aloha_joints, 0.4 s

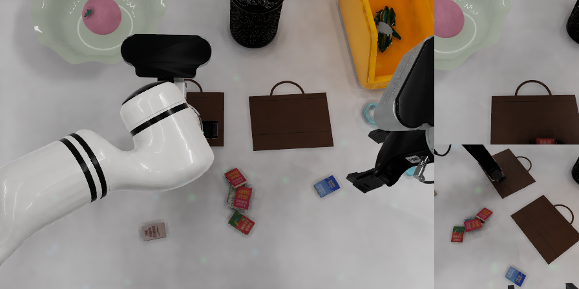R joints 21 114 -74 -93 -142 -100 129, 344 -202 111, 20 31 -93, 85 -53 1, 62. L joints -61 -123 129 49 153 61 -241, 429 32 24, 39 -3 -92, -7 -100 0, 20. Camera 99 0 785, 37 -1 -93, -3 -100 0
[-1.061, -2.139, 2.255, 0.862, 2.675, 1.063, -4.201, 0.32, 0.367, 1.984, -1.300, -1.626, -2.475, -1.744, 2.247, 1.00]

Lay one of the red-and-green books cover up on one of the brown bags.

[-1.103, -2.151, 2.289, 0.778, 2.637, 1.011, -4.228, 0.21, 0.367, 1.984, -1.300, -1.626, -2.475, -1.744, 2.247, 1.00]
